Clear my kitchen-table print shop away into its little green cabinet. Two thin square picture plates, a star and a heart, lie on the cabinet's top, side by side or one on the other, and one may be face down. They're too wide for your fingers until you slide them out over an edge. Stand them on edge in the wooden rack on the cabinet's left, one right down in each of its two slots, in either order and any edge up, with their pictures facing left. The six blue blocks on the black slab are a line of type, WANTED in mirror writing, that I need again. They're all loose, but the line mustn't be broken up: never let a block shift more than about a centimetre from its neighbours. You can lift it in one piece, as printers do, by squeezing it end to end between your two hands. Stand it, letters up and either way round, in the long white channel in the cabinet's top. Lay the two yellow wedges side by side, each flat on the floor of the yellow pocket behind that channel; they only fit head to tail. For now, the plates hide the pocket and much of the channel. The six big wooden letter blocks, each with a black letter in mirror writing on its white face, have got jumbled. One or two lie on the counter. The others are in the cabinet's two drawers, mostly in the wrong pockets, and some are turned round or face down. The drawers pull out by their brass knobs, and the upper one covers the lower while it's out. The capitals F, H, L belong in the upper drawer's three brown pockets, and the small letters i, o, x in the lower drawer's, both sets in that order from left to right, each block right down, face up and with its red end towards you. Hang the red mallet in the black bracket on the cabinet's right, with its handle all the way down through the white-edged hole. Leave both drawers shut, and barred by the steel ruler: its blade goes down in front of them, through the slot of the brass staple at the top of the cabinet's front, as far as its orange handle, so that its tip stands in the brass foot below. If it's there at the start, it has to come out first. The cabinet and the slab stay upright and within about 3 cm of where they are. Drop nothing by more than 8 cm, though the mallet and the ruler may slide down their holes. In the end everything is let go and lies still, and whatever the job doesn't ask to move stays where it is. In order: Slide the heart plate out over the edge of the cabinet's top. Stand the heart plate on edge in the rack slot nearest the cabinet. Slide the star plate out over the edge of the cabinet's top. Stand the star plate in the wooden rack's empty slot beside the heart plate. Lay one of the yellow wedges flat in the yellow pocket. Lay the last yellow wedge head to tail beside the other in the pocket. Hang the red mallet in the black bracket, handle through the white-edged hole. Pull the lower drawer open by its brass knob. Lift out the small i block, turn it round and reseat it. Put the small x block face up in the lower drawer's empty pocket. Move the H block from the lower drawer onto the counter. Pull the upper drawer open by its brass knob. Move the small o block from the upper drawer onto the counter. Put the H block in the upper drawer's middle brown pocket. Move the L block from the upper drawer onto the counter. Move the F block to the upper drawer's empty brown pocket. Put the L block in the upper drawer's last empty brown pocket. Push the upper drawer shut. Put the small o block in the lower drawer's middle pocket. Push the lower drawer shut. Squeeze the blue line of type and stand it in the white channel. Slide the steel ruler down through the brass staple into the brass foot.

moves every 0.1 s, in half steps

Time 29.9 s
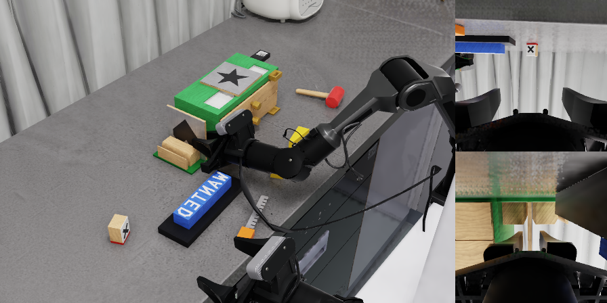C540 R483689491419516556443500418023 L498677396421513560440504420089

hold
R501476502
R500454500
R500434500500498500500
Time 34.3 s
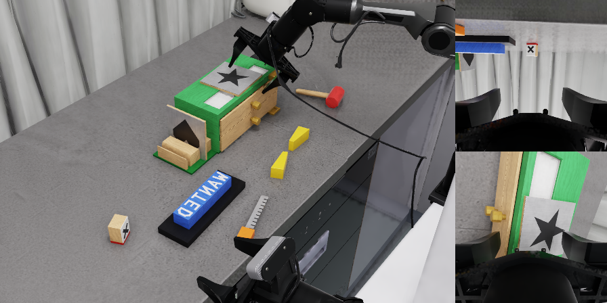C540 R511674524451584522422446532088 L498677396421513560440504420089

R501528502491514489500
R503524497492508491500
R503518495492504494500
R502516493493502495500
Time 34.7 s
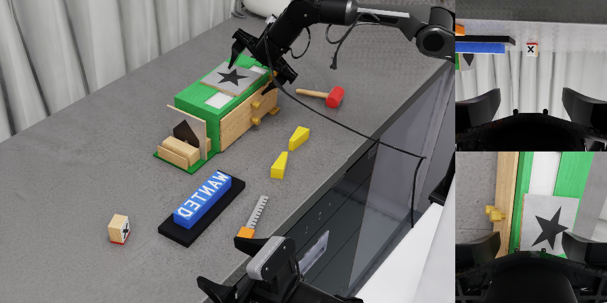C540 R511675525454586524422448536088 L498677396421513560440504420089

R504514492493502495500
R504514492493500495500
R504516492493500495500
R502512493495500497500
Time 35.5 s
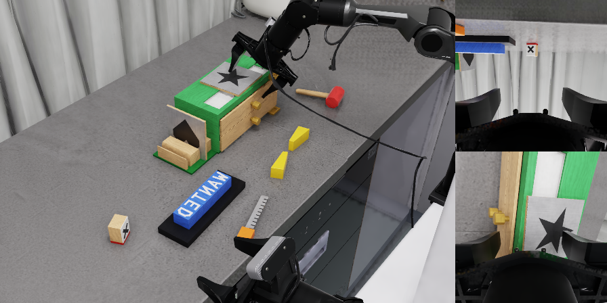C540 R512677524456587522422451538088 L498677396421513560440504420089

hold
R497506503
R495512504
R494516505
R491516508
R491518508
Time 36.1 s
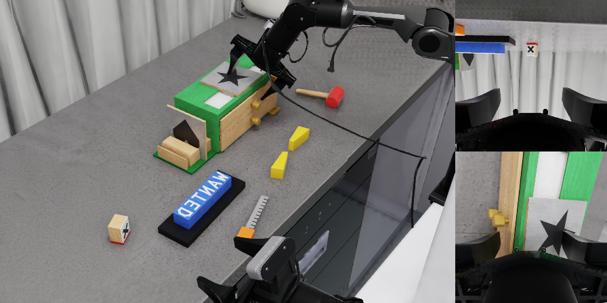C540 R511679524456587521421451538088 L498677396421513560440504420089

R492514506
R495508507
R497504505
R500502506
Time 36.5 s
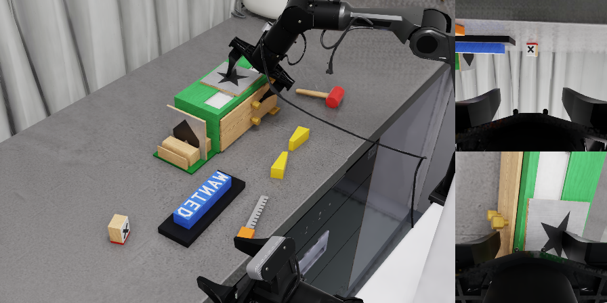C540 R510680524457588521421452538088 L498677396421513560440504420089

R500502506
R500500506
R500500506
hold
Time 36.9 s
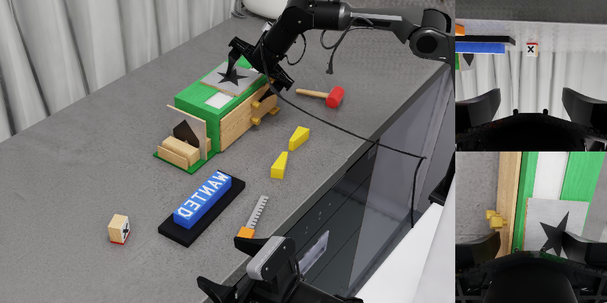C540 R510680525456587522421451538088 L498677396421513560440504420089

hold
hold
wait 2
R519524492494500487500
R540546482489502475500
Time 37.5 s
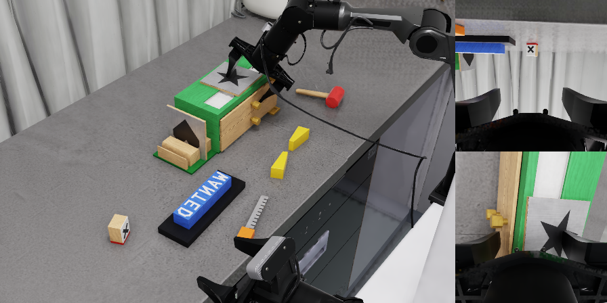C540 R510681525457588521421452538088 L498677396421513560440504420089

R538546483489502475500
R535540486492502478500
R531538487490502479500
R540542479488502473500
R551548473486502470500
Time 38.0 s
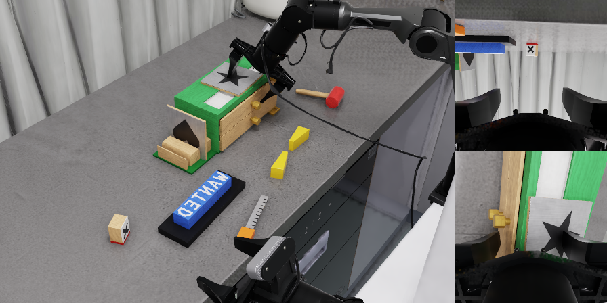C540 R511681524458588520420453538089 L498677396421513560440504420089

R555550469486502470500
R558550467488502473500
R561552464488502473500
R560552463489502475500
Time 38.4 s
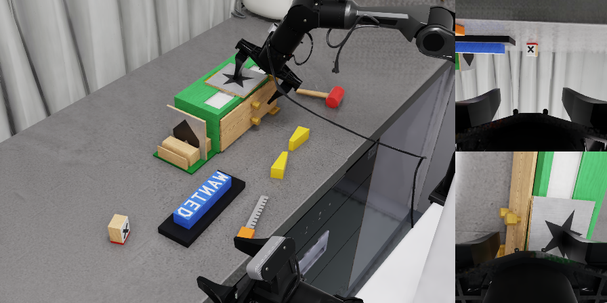C540 R515681522460589519420455539089 L498677396421513560440504420089

R557552462489502475500
R557554462489502475500
R557554462489502475500
R557554462492502475500
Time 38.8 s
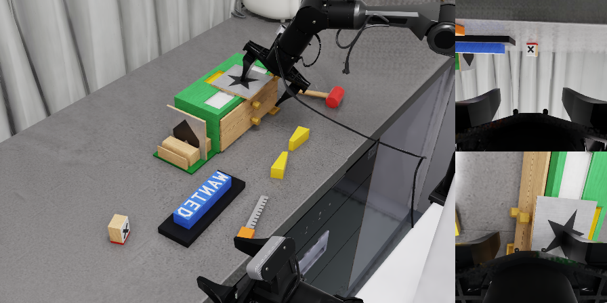C540 R519681520460590519420456540089 L498677396421513560440504420089

R557556462492502475500
R557556462492502475500
R539546472495502481500
R521538482496500485500
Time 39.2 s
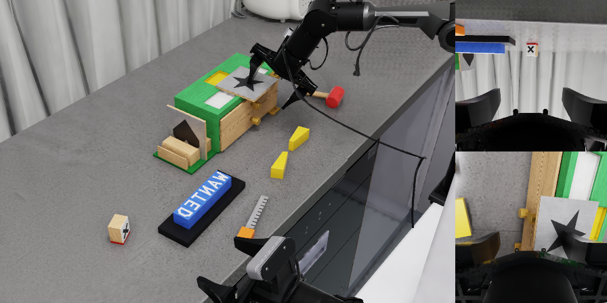C540 R522681518459589520420455540089 L498677396421513560440504420089

R507518489498500491500
R499498496502498496500
R492482499504498502500
R481462503506498508500
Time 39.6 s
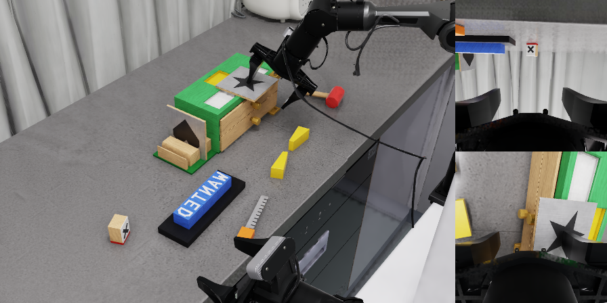C540 R522679517459589520420454540089 L498677396421513560440504420089

R483468501505498506500
R490482501
R497494497
hold
